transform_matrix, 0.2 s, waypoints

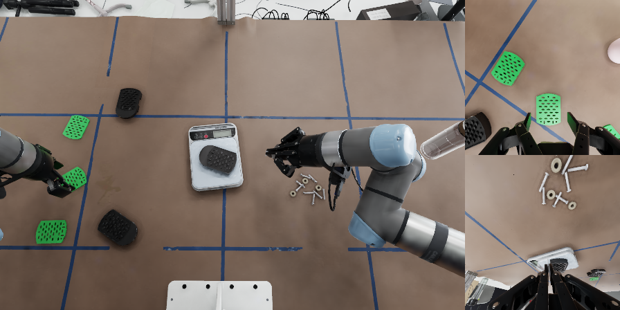R 439 -131 105, 23 61 -76, -94 35 0, 6. L 387 438 35, 0 0 -100, 82 57 0, 78. Camera 192 -21 786, 33 -1 -94, 0 -100 1
right matrix: -0.272 -0.935 0.227 0.439 -0.708 0.354 0.610 -0.131 -0.651 0.005 -0.759 0.105; gripper: 0.006
left matrix: -0.572 0.820 0.002 0.387 0.820 0.572 -0.004 0.438 -0.005 -0.001 -1.000 0.035; gripper: 0.078

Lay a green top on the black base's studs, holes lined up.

right matrix: -0.272 -0.935 0.227 0.439 -0.710 0.355 0.609 -0.131 -0.650 0.005 -0.760 0.105; gripper: 0.000
left matrix: -0.564 0.826 0.000 0.387 0.826 0.564 -0.002 0.442 -0.002 -0.001 -1.000 0.035
